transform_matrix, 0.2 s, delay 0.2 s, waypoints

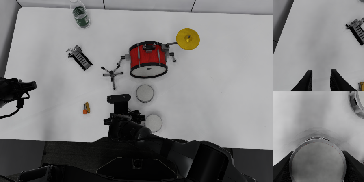R 224 64 39, 28 -1 -96, 17 -98 6, 55. L 264 386 256, 51 16 -85, 29 -96 -1, 22. Camera 100 16 864, 27 2 -96, 6 -100 0
right matrix: 0.944 0.168 0.284 0.224 0.178 -0.984 -0.009 0.064 0.278 0.059 -0.959 0.039; gripper: 0.055
left matrix: 0.812 0.291 0.506 0.264 0.242 -0.957 0.162 0.386 0.531 -0.009 -0.847 0.256; gripper: 0.022

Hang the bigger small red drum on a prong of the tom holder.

right matrix: 0.855 0.481 0.192 0.223 0.486 -0.874 0.025 0.059 0.179 0.072 -0.981 0.056; gripper: 0.015
left matrix: 0.814 0.295 0.500 0.264 0.247 -0.956 0.160 0.386 0.525 -0.007 -0.851 0.256
